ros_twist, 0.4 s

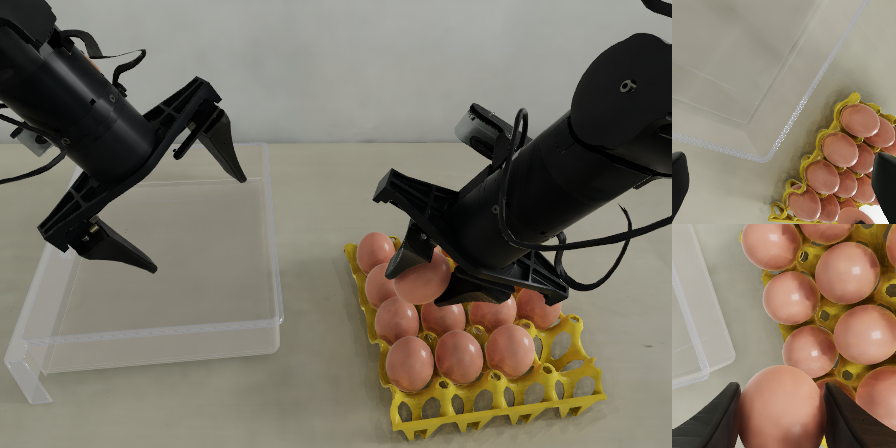R 327 -76 127, 27 42 -87, -22 -85 -48, 42. L 367 124 164, 19 -41 -89, 61 -67 43, 98. Camera 14 3 457, 75 -1 -66, -1 -100 1

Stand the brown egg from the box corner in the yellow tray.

right_twist: {linear: {x: -0.053, y: -0.173, z: -0.008}, angular: {x: -0.53, y: 0.53, z: -0.49}}
right_gripper: {position: 0.037}
left_twist: {linear: {x: 0.018, y: 0.115, z: 0.046}, angular: {x: 0.86, y: -0.88, z: -1.05}}
left_gripper: {position: 0.098}
